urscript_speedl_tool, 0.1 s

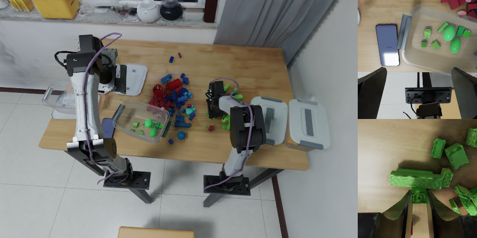R 187 908 543, -1 92 40, 99 -3 10, 18. L -263 620 494, 5 87 50, 100 -1 -7, 86. Camera 930, 0 87 50, 100 0 0

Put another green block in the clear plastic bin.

speedl(in_tool([0.067, -0.081, -0.173, 0.24, 0.52, -0.20]), a=5) # right
rq_move(255) # right
speedl(in_tool([0.000, 0.000, 0.000, 0.00, 0.00, 0.00]), a=5) # left
rq_move(0) # left
